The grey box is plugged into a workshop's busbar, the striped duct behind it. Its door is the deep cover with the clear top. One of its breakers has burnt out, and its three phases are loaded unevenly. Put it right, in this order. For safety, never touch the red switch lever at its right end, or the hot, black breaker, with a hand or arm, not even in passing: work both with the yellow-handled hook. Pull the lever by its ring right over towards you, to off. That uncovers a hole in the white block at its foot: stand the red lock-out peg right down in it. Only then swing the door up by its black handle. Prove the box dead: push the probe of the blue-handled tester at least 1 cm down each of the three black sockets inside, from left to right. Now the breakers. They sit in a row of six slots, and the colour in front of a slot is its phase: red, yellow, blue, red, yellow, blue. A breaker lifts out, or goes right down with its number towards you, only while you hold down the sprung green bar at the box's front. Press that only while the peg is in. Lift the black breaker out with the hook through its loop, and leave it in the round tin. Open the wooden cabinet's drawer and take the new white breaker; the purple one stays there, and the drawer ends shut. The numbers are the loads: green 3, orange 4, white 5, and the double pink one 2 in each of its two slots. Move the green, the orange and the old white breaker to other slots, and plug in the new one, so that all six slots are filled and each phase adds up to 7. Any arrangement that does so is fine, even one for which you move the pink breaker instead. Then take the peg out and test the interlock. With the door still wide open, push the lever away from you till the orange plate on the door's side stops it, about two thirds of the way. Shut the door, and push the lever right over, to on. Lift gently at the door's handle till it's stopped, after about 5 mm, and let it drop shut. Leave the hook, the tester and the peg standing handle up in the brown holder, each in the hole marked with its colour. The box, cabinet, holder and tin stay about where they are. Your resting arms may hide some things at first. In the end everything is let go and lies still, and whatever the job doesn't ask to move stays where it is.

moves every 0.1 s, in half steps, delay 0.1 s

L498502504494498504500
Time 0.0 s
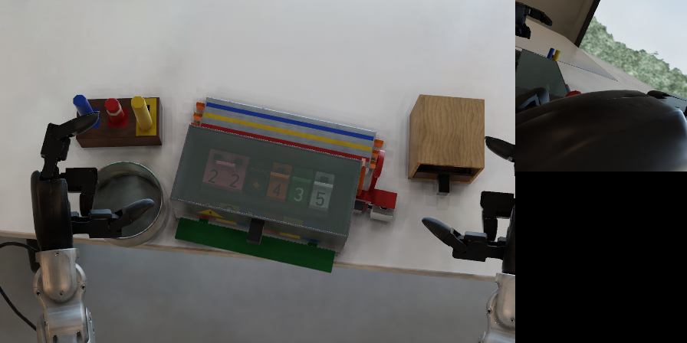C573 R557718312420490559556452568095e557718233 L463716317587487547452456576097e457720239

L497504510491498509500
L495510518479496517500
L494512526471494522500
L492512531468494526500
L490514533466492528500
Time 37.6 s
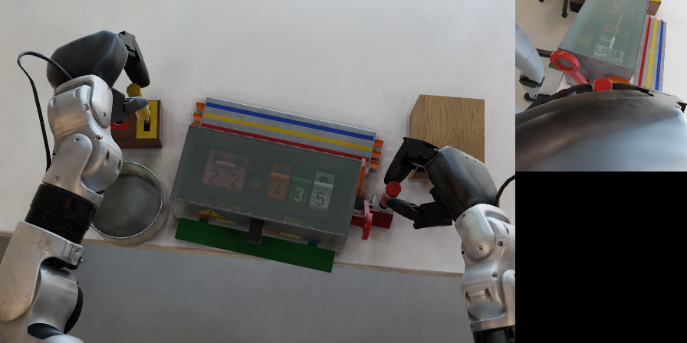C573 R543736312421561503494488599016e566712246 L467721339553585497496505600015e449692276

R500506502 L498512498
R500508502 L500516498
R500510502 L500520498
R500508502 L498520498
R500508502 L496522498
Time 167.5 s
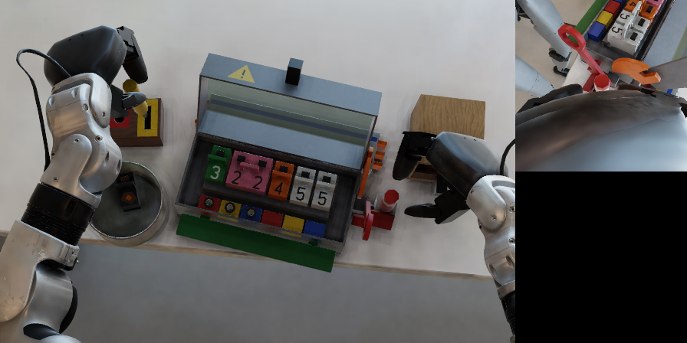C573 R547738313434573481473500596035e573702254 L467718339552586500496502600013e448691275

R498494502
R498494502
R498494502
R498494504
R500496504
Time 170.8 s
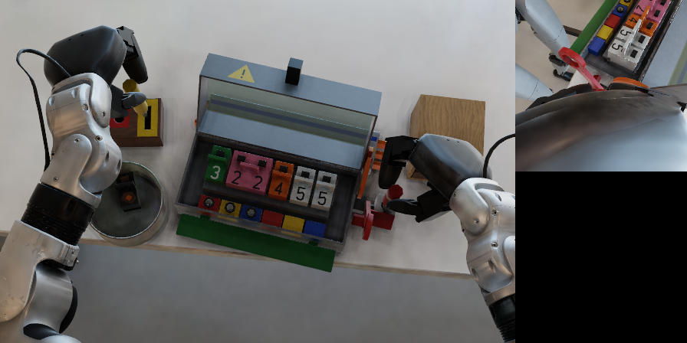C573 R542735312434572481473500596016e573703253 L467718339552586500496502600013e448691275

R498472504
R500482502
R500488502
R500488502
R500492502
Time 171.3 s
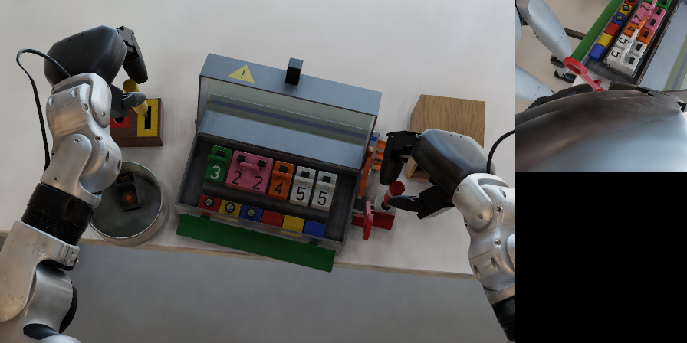C573 R542732312434572481473500596016e574702254 L467718339552586500496502600013e448691275

R500492502
R500494502
R500494502
R500496502
hold
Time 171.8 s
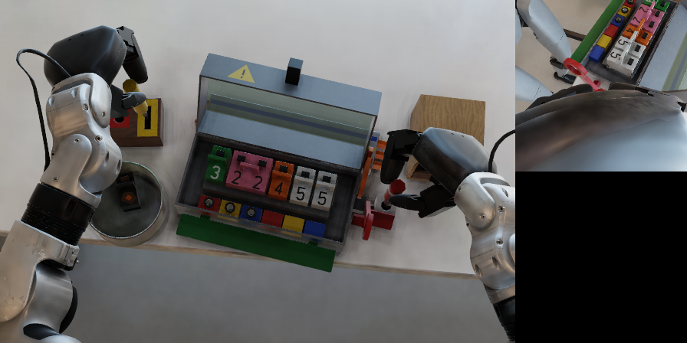C573 R542731312433572481473500596016e574701254 L467718339552586500496502600013e448691275

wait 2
R504496502504496494490 L504498496500506504491
R506492502507494490490 L508498493502512506491
R510486501515486481490 L513498487507524514491
R514482501520482473490 L519500479509532519491
R516482503526480468490 L522500475512536523491
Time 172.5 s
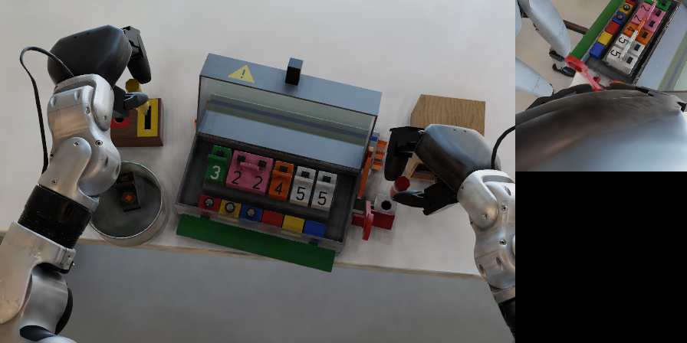C573 R544728312439577482468496595016e575700254 L468716338548588498505499600013e446690275

R514482503526478466490 L526500472512538523491
R512484505526478466490 L526500472512538523491
R512488505526478466490 L526500472514538523491
R512490505528478468490 L526498472514538523491
R512492505528478468490 L528498472512538523491
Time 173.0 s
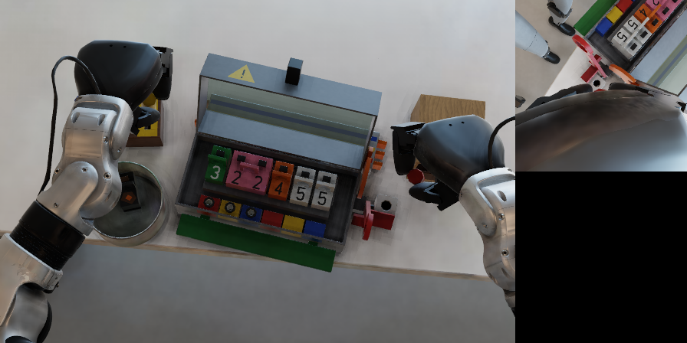C573 R547724314461592491452488587016e578696253 L473715333531595497534492594013e442689271

R512494507528478468490 L528498472512538523491
R514500507526480468490 L528500470512538523491
R514502507526480468490 L530498470514538523491
R515504509528480468490 L532498470514538523491
R515508509528480468490 L532498468511538521491
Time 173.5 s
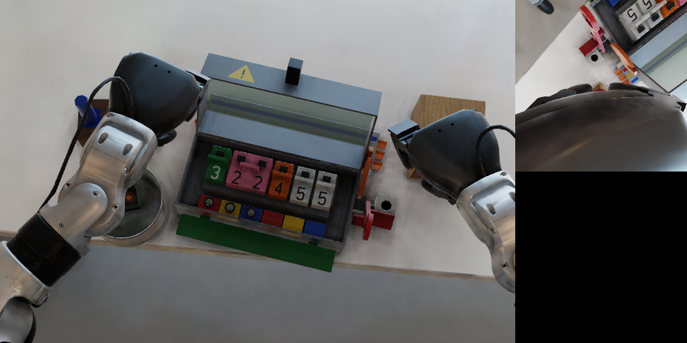C573 R550722316483598507435483574016e580693252 L479714327513599500561492579013e440687270

R517512511528480466490 L532496468511538521491
R517516513526480466490 L536496468513538521491
R521518515526480466490 L536498468514538523491
R523520517526482468490 L538500463512538523491
R523518521528482468490 L538500463512538523491
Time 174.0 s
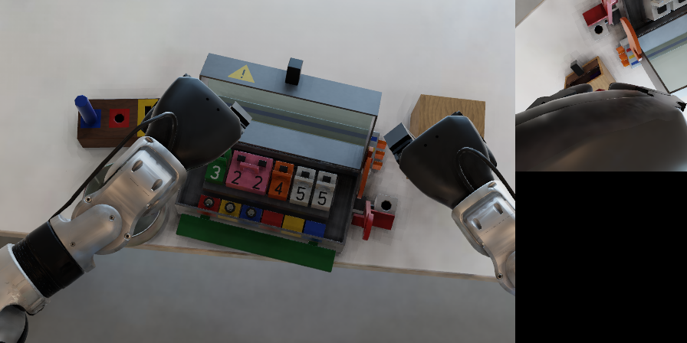C573 R553723319503596527421486559016e581692251 L487712320497600509582497557013e439685270

R524522523528482468490 L540502461511536521491
R524526525528482468490 L541504459511536521491
R526528526530482468490 L545506455511536521491
R530530530530482468490 L545508455511538521491
R530534528526484470490 L549510453511538521491
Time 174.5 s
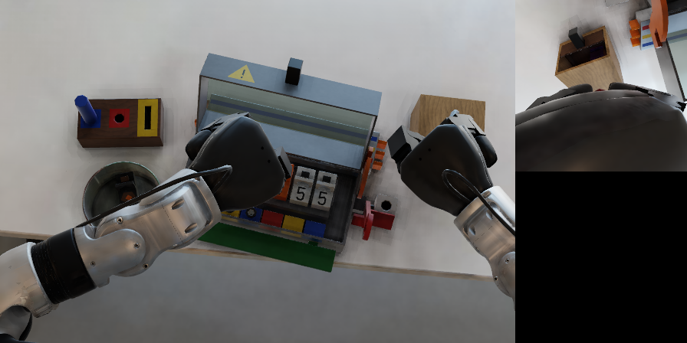C573 R557727325517585549411493544016e579694252 L496711311485596522595507531013e441684272

R528538526524488472490 L551512451512536523491
R521540517515492479490 L555516446512536523491
R517540511509496487490 L555518444512536523491
R512530503504498494490 L554522442511534521491
R508520499 L552524443511532519491e551530521
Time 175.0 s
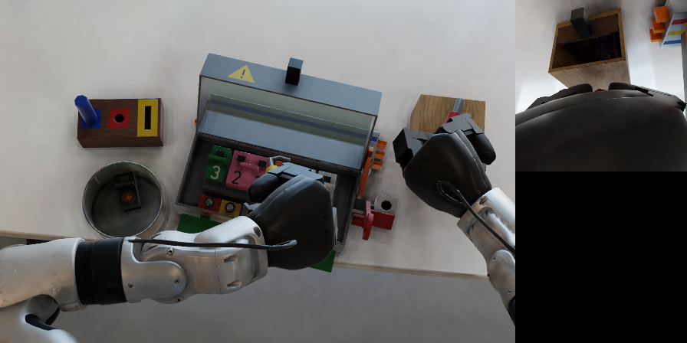C573 R560735329524575562407499536016e576697255 L509713300479590537598522504013e448686277

R506510500 L539522457507522516491
R502508500 L534520464507518514491
R502508498 L530522466505516512491
R500506498 L532522466505516510491
R500504498 L524520472503512510491
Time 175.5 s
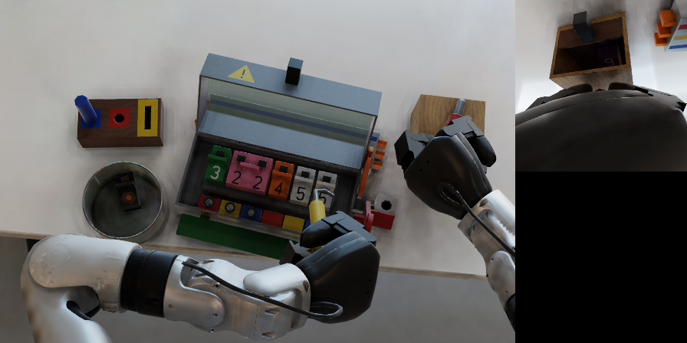C573 R561736329524575562407500536016e575698255 L518716290478585548594532487013e458690281

R500506498 L521518479503508508491
R502504498 L511514487500504506491
R502504500 L509512489500504504491
L509510489
L513512487500504504491
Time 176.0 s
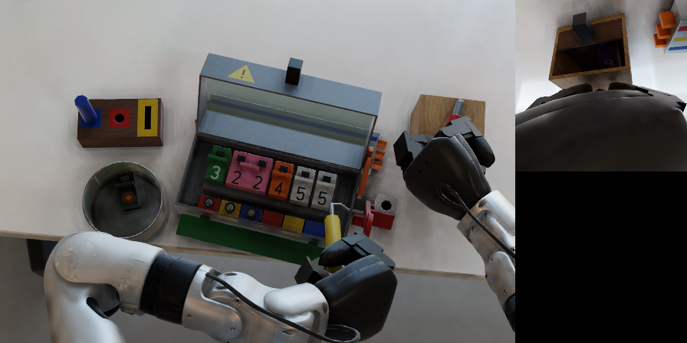C573 R561736329524575562407500536016e575699255 L522718287477583552592536483013e463692282

L513512487
L511512487500504504491
L511510487500504504491
L507508490
L504508494
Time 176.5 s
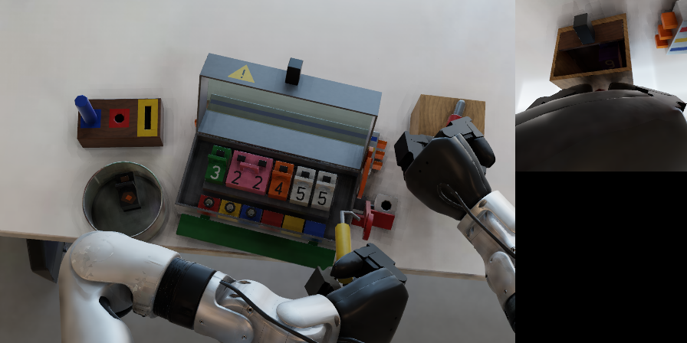C573 R561737329525575562407501536016e575699255 L524719284477581554590538480013e466693282

L502506496
L502506496
L502506496
L502506496
L500506498
L500504498
hold
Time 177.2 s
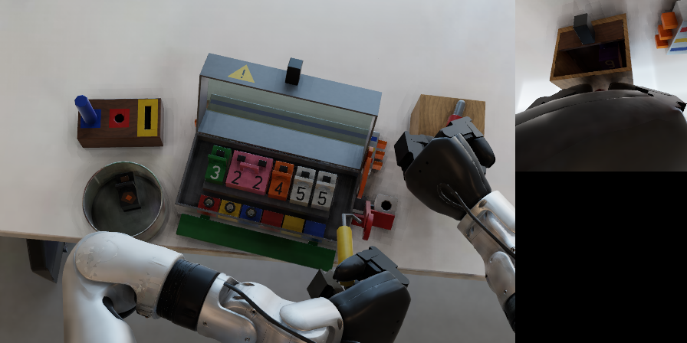C573 R561737329525575562407501536016e575699255 L524720284477581554590539480013e467693282

hold
hold
R500498500500500500525 L504500498498498500491
R500498500500500500525 L508498495498496502491
R500498500500500500519 L516500493498496504491
R500498500500500500513 L521500491498496504491
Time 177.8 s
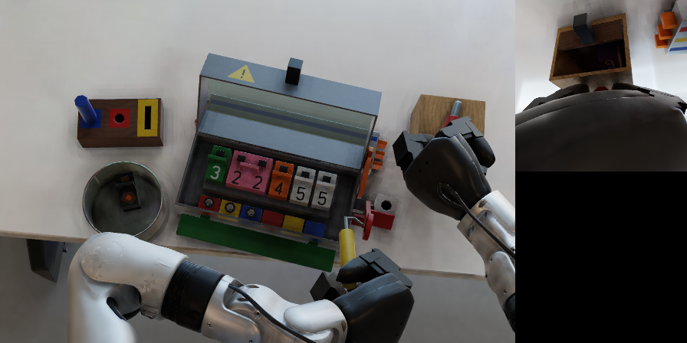C573 R561737329524575562407501536024e575698255 L526720283476581553590539480013e468694282

R500488494500502498510 L521502491
R497476490500502498508 L520502493
R491460485500500500506 L514500505502498502491
R487450483498500504506 L511496515506500500491
R477452491496498506506 L508492534510502499491
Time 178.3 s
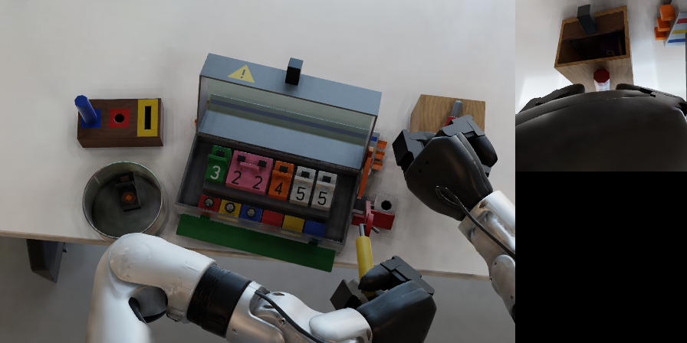C573 R561731328527573563407503536031e577696254 L530720282474581553589541481013e474694282

R470456500494496506505 L509490546512506497491
R459456513492494505506 L509492550512506497491
R451450521492494505506 L511494543510504495491
R463466516492496505506 L508494530508502497491
R459472519490494507507 L505494522506502498491
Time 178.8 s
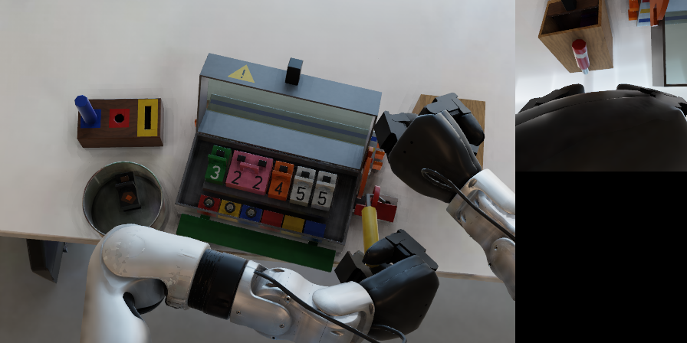C573 R553720330523576561405502533032e578691257 L532720290476577559589541481012e473691283

R454468525488492507507 L505496520506502498491
R446462532488492507506 L505496520506502496491
R450472527486494505506 L505496516
R456480525486496503506 L505496510
R463484522488496503506 L503496508
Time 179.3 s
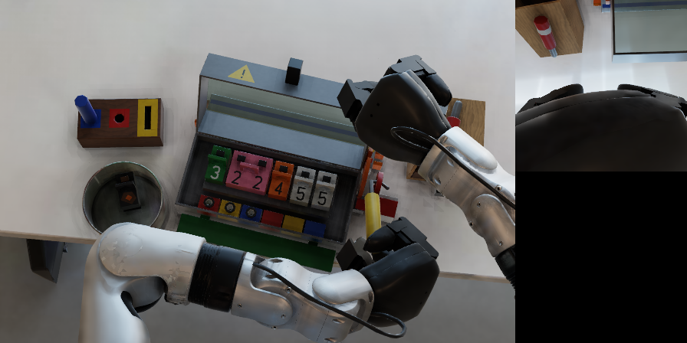C573 R541712337516580558404500526034e573688265 L532720293478576561590540482012e472691283

R473488518488498503506 L502496506
R477492514490498503505 L502496506
R485494509494498502505 L502496506
R486494507496498502505 L502496506
R486492507496500504505 L500494506
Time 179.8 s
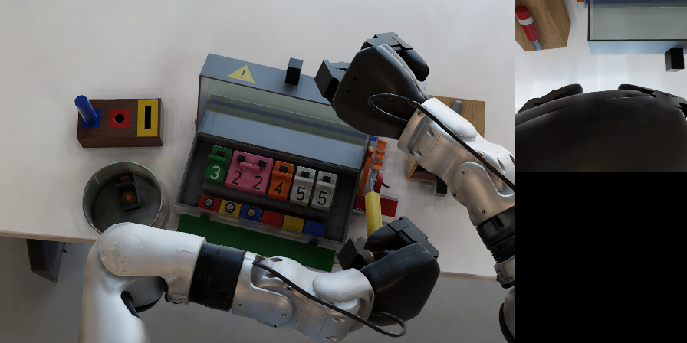C573 R536709340515583554403502524035e569686271 L533720293479576561590540481012e472691283

R482490507496498504505 L500496506
R484490507 L500498504
R484492507 L498498504
R484492507496500502500 L498498504
R488494505
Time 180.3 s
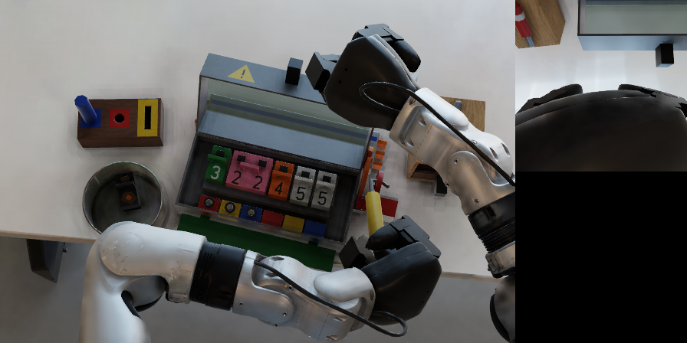C573 R533708342514584553403501524035e566685273 L533720294480576562590540481012e473690283

R494496500
R496498500
R494496500
R496496500
R494496498
R496496500
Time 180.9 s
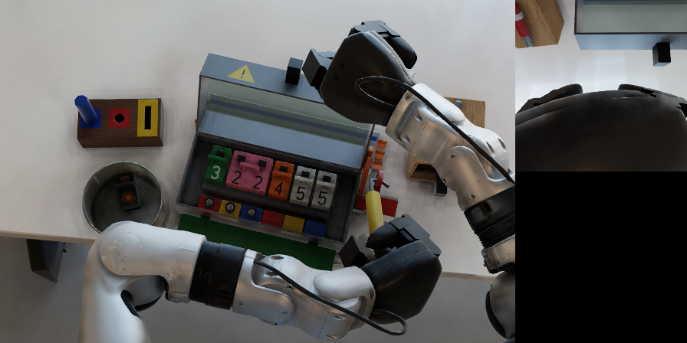C573 R532707342514585552403501524035e565685274 L533720294480576562590540481011e472690283

R498496500
hold
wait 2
L500498496
L500494494
L497490492
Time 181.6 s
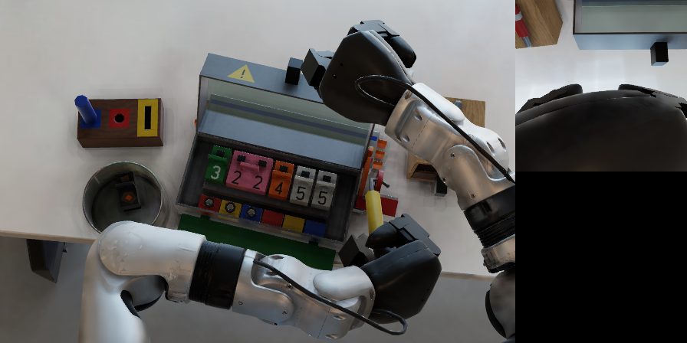C573 R532707342513585552403501524035e565684274 L533720294479576562590540481011e472690283

L499488490
L495488490
L492488493500506498493
L484488497500506498493
L480488497498508496493
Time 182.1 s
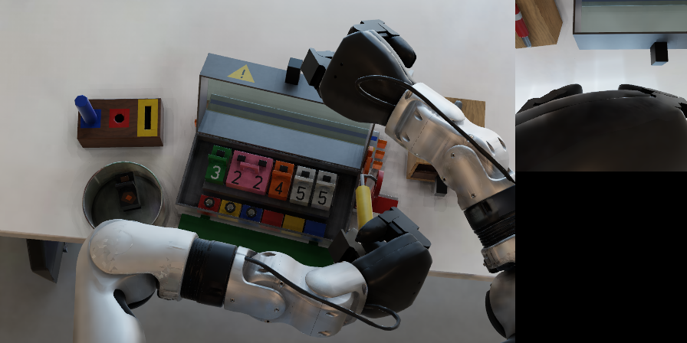C573 R532707342513585552403501524036e565684274 L529718296475574562590542485010e470689284

L474486498495502492494
L472484500493496488494
L474484502491486481494
L476486508488478475494
L477486510486472473494
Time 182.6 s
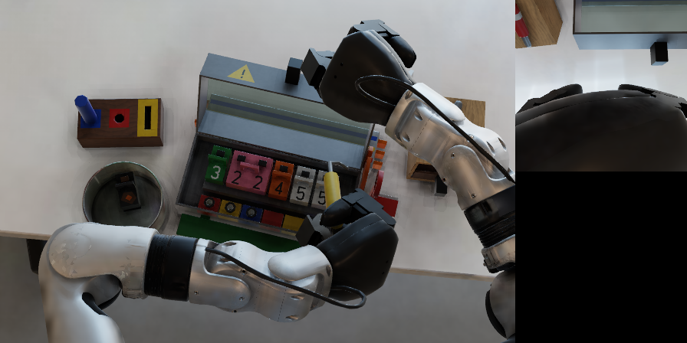C573 R532707342513585552403501524036e565684274 L521716299474578558593536492010e461688282

L477484514486470473494
L475484516486470471494
L473486516486468471494
L473486518486468471494
L475486518486468471494
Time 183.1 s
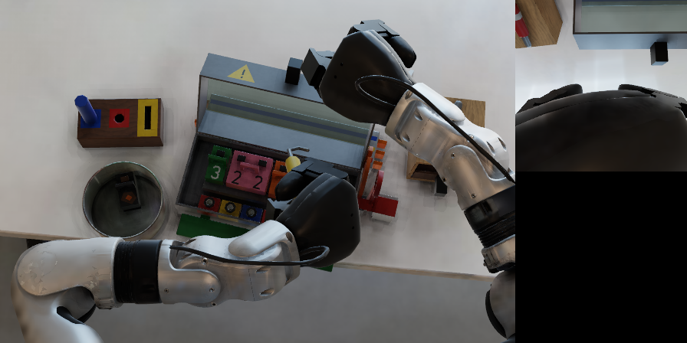C573 R532707342513585552403501524036e565684274 L512714305475587542597520516010e454691279

L473486520486468471494
L471486520486468471494
L469488522486468473494
L469488524486468473494
L470490526486466473494
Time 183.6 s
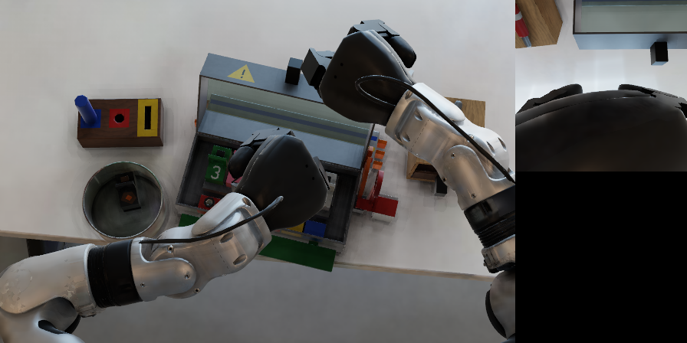C573 R532707342513585552403501524036e565684274 L504713310482595526591506542010e449693275

L468492526486466471494e493518484
L466494528486466473494e493518486
L464492530486466473494
L466492530488466473494
L464496530486464473494
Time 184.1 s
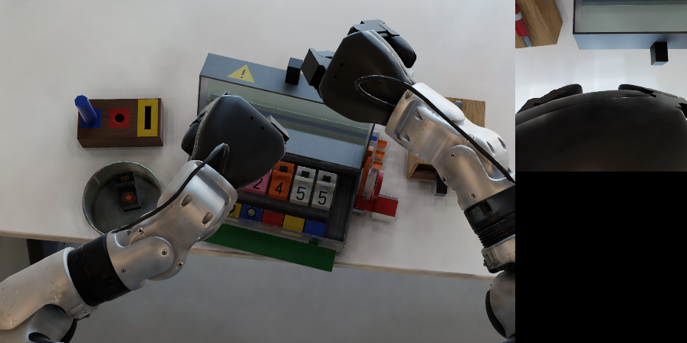C573 R532707342513585552403501524036e565684274 L495712317494599512575497566010e447695272

L462498533486464475494
L462500533486466475494
L462504533486466475494
L464504534486466475494
R480506501 L462506537486464475494
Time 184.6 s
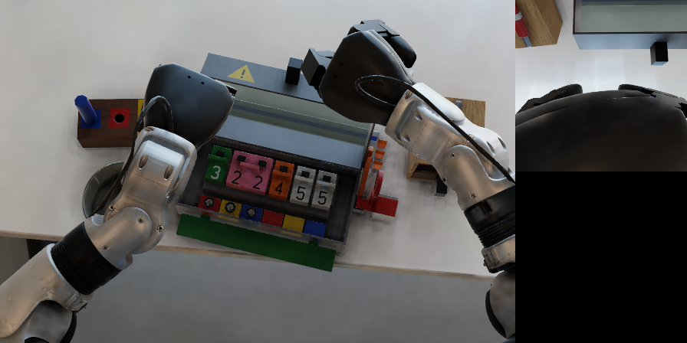C573 R532707342513585552403501524036e565685274 L485713325510600500552495585010e447696272

R460512505 L462506537486464475494
R442520508 L468504534491470479494
R437526510 L474502530493474480494
R437524512 L480502527495480484494
R459516511 L491500519497488488494
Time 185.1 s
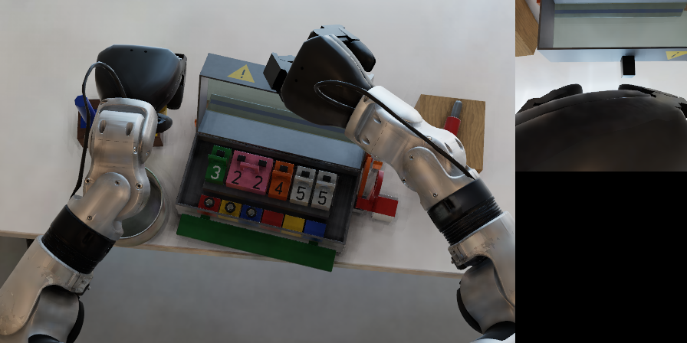C573 R520711343511586551403499522036e559687277 L475715332526596494527499596010e448696273

R471514510 L487502523497484488494
R472512508 L486504525495482486494
R470512506 L484504527495482486494
R484506505 L487506521495486490494
R494500504 L493508516497490492494
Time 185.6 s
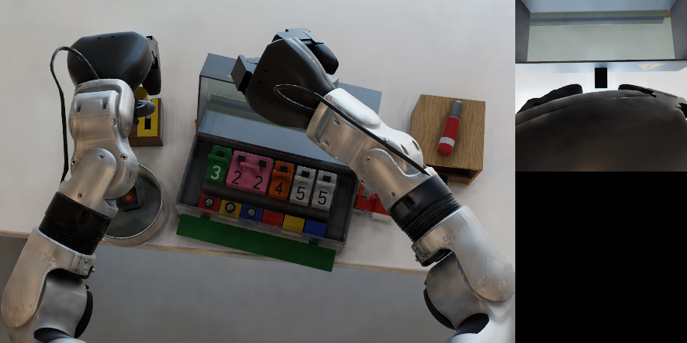C573 R512715344512586550403499524036e552689279 L470717337535593493511503599010e450695275

R498496504 L499508514500494494494
R496496502 L501504514502496496494
R496496502 L505500512502500496494
R494496500 L508502507
R496496500 L512508505
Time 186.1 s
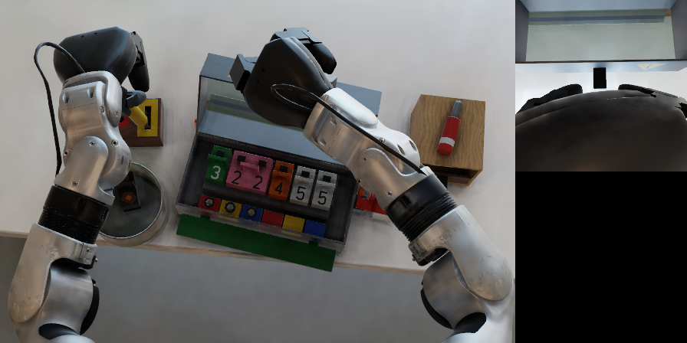C573 R512715344512585551403500524036e551689279 L467720339540591493503506600000e452695276

L514508505504504500500
R500500500 L500500500500500500500
L500500500
L504500500
L510500501
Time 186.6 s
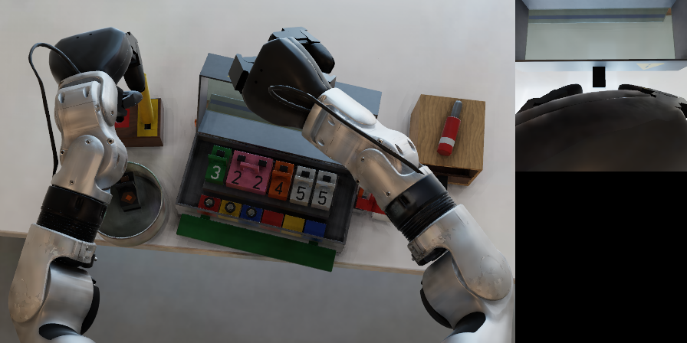C573 R512715344513585551403501524036e551689279 L465721339541591493501507600000e452695276

L512498501
L512498501
L510498501
L508498501
L506498500
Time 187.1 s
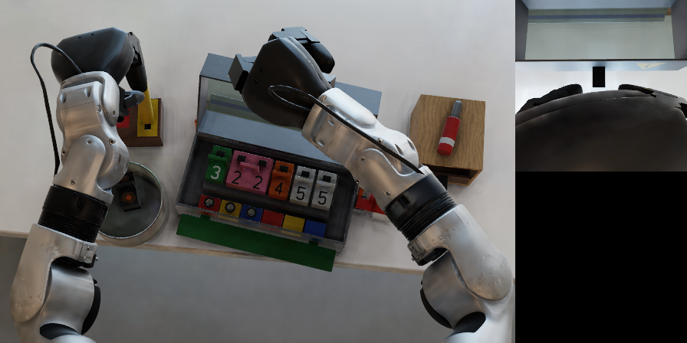C573 R512715344513585552403500524036e551689279 L466721339541591494502506600000e452695276

L504498500
hold
hold
hold
R500506506 L500502506502498498514
R503512512 L501502510504498494510
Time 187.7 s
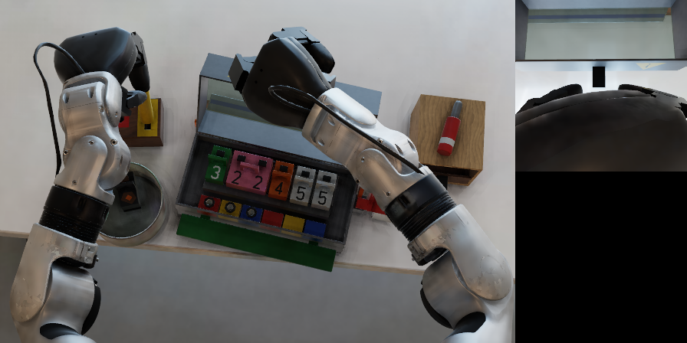C573 R512715344513585552403500523036e551689279 L467721339540591494503505600000e452695276

R507524520 L499504520505494488530
R508532526 L500502528509494483528
R508532524 L500504530509494483540
R511530521 L500504528509494485534
R511520513500500500462 L499508520507494490526
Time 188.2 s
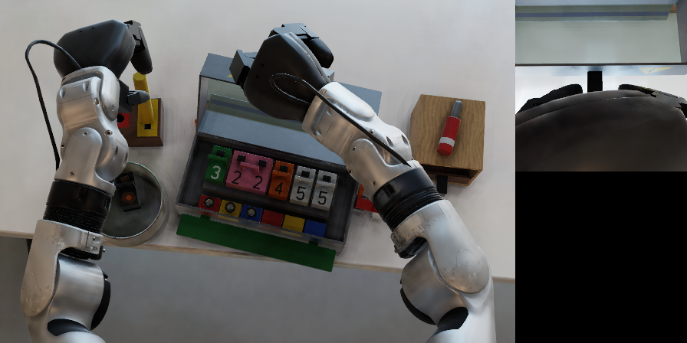C573 R512720348512585552403500523036e546688280 L467722344548588499500500600028e455695277

R508512507500500500462 L499514512504496494517
R504504504500500498475 L498524506502498498512
R496502500500498498488 L498534502500500498508
R496500500500500498487 L500534502502500500507
R496500498500500498487 L498536498500500500506
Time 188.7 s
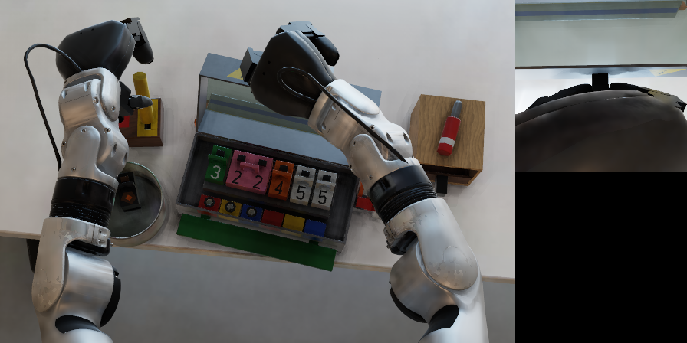C573 R514722350512585551403499524015e544688280 L467727346551586503498498600044e457695278

R493494490 L497526492
R491488481498498500490 L497518488498500500500
R485478461 L501508484498502498493
R483470447494498504490 L501500482496500498493
R478472435494500504490 L501496478496500500489
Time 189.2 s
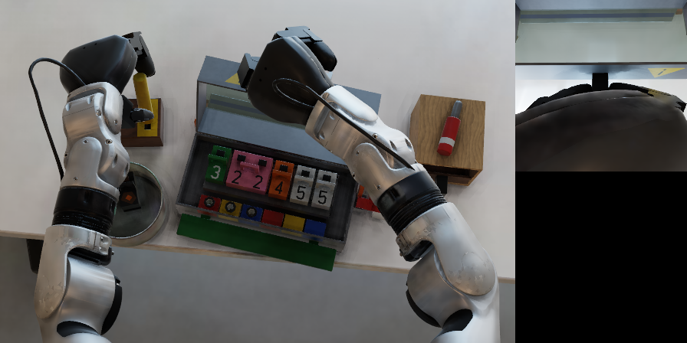C573 R513719346513584552403501523016e549690279 L467732344551586501498499600044e457698277

R478476431492500503490 L501496478498500500490
R477484427492500503490 L499496482498500500491
R477492425492498503490 L499496488498500500494
R479500425492498505490 L500498494
R479508425492498505490 L498500496
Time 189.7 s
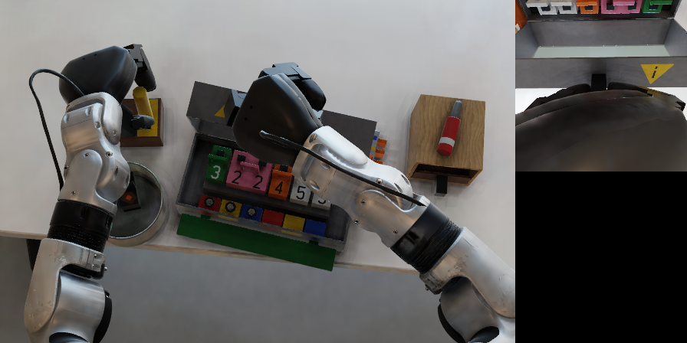C573 R509715332513586550403501524016e556694275 L468731340552585500498501600033e454700274

R479516425492498503490 L496502498
R481524427492498501490 L496502498
R482532431494498500490 L496502498
R484540435494500500490 L496502498
R486548439 L496502498
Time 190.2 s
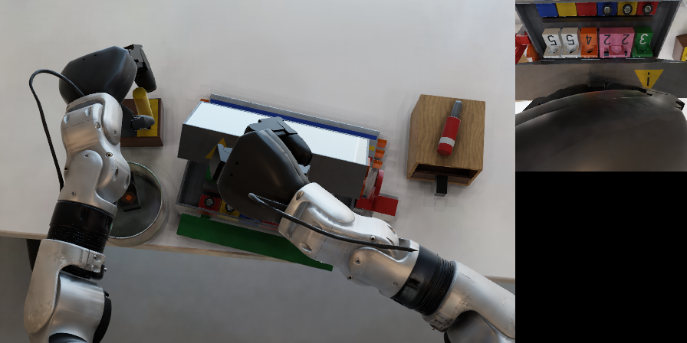C573 R505718317510588546403499524017e558701269 L468731340552585500498501600033e454700274

R488554443494500498490
R489560449494500498490
R493560458494500498490
R496546472
R499538482
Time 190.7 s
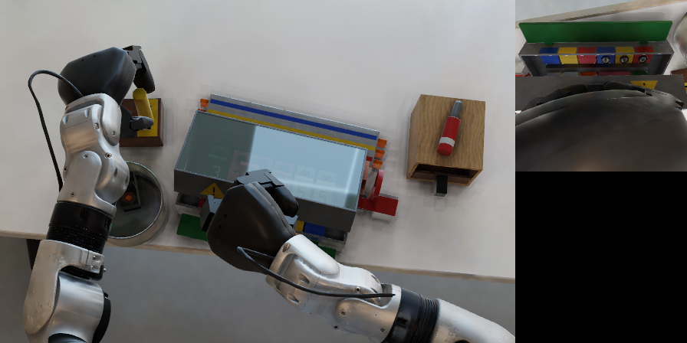C573 R502728306509590543403499523018e558708263 L467731340552586499498502600033e454700274

R501536484496502498490
R501534486
R503526492
R504522494
R504522494
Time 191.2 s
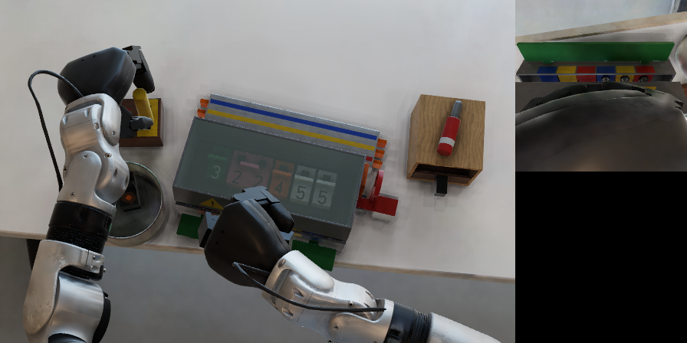C573 R501734303510590542403500522018e557710260 L467731340552586499498502600033e454700274

R504522494
R504520496
R504518496498502500490
R504518498
R504512498
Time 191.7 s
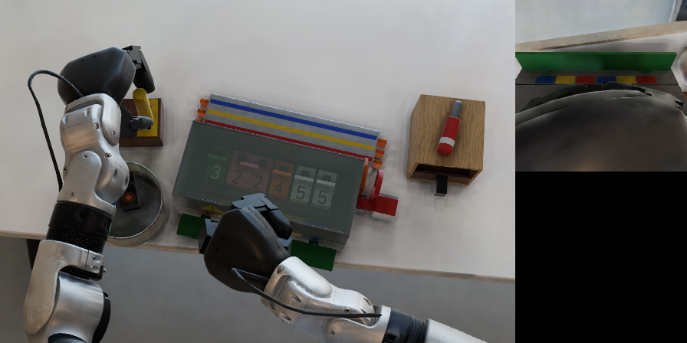C573 R501737302509591541402500522018e557711259 L467731340552586499498502600033e454700274

R506508500
R506508500
R506508498
R506508498
R506508498
R506508498
R506508498
R506508498
R506508498
R506508498
R506508498
R506508498
R506508498498504500527
R506508498498504500527 L498502498
R504508498498502500521 L494502498500498500500
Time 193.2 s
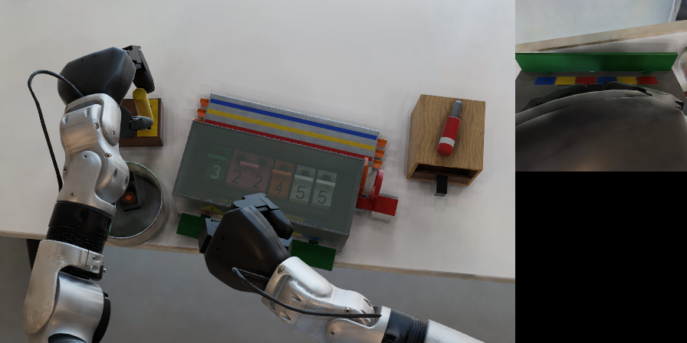C573 R501738303510591541403500523022e557711259 L467731340552586499498502600033e454700273

R500502496500500500514 L492502497498496500500
R497488492500500500510 L494500498
R495476486500500500508 L496500498
R495460482498498502507
R499450482500498500506
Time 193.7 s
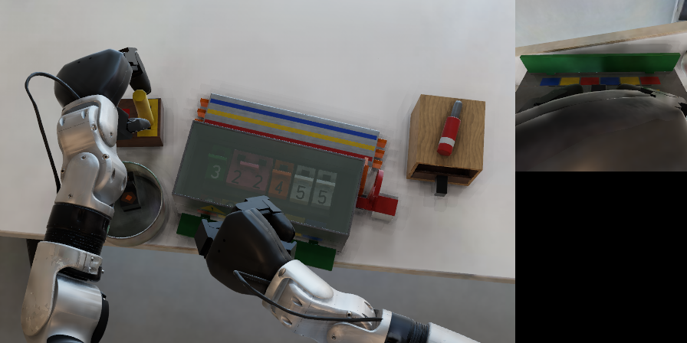C573 R502736301511591541403501524034e557711258 L466732339551586499497503600033e453700273

R512450493498498500505 L498500500500498502469
R522456503496498502505 L498500500500498502469
R541458517494500502505 L498502500500500500481
R550454523492500503505 L500502500500500500489
R539462520494498502505 L500502500500500500489
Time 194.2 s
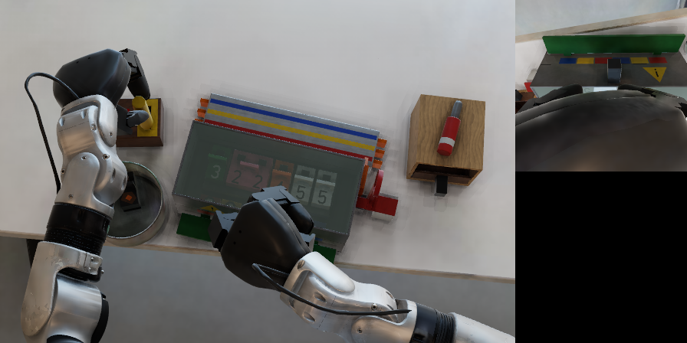C573 R508727302512591540403502525035e563707260 L466732339551586500496502600014e453700273

R539464521492498505500 L500502500500500500489
R546464529492498505500
R556462534492500503500
R558468536492500505500 L500498500
R563472538492502505500 L500496500
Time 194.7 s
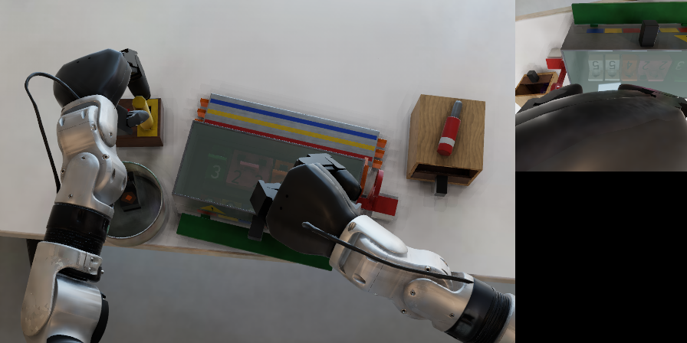C573 R520720309512593536403503524035e571697261 L466732339551586500496502600014e453700273

R565474540492502507500 L500494498
R567482542492504507500 L500486498
R569490544490504507500 L502478500
R571492544490506507500 L502474500
R573500541492506507500 L502470502
